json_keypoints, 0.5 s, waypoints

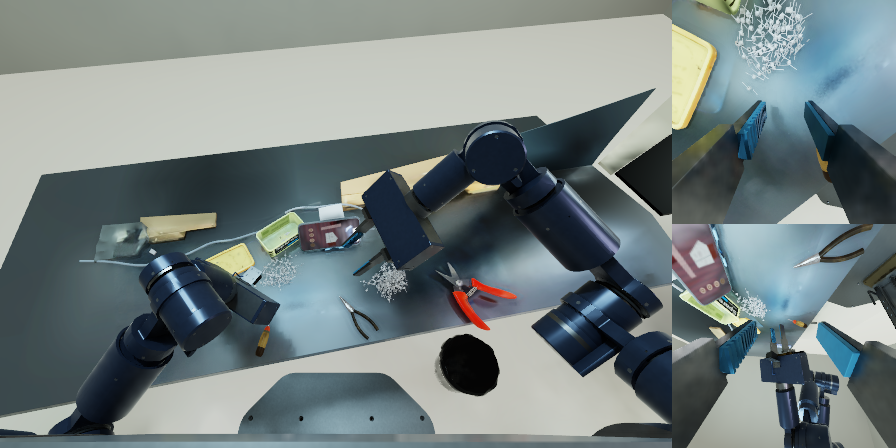R 437 -35 164, -21 61 -76, -94 -33 -1, 57. L 396 169 46, 24 -16 -96, -52 -86 1, 36. Base. Head 0 57. Camera 157 -1 720, 54 0 -84, 0 -100 0
{"right": {"points": [462.5, -108.7, 255.1, 473.9, -22.4, 163.9, 400.9, -47.9, 163.5]}, "left": {"points": [367.8, 187.8, 161.5, 381.9, 144.8, 46.9, 410.8, 192.7, 46.1]}, "base": [0.0, 0.0, 0.000], "head": [0.000, 0.999]}

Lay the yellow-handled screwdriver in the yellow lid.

{"right": {"points": [462.6, -108.7, 255.4, 473.6, -22.6, 164.1, 401.5, -47.7, 163.7]}, "left": {"points": [282.1, 163.7, 166.5, 300.1, 132.1, 48.9, 311.7, 185.8, 49.0]}, "head": [0.000, 0.998]}
